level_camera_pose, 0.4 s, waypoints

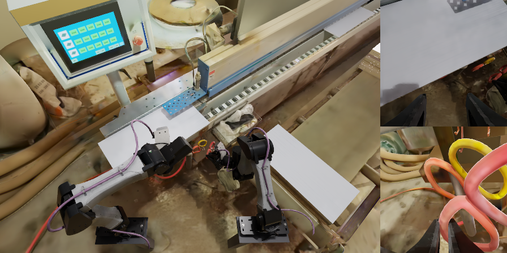R 104 1048 497, -83 33 46, 55 28 79, 7. L -96 751 389, -9 72 69, 98 -7 20, 36. Camera 1123, 0 84 55, 100 0 0
R526762374417533546555528579007 L476688347491572569598493520036

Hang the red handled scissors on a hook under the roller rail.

R526760375417532547555526580000 L476688347490571570598493521036
